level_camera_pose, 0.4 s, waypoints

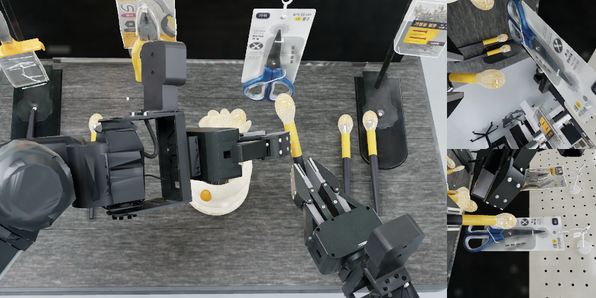R 124 681 324, -43 5 90, 90 5 43, 12. L 73 641 348, 79 47 40, 61 -68 -40, 35. Camera 875, 2 88 47, 100 -3 0
R531670331457505590590505543012 L518660337579547540561432460035

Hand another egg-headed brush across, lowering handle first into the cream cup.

R531671331457505590590505543000 L526664341578547541562433459029
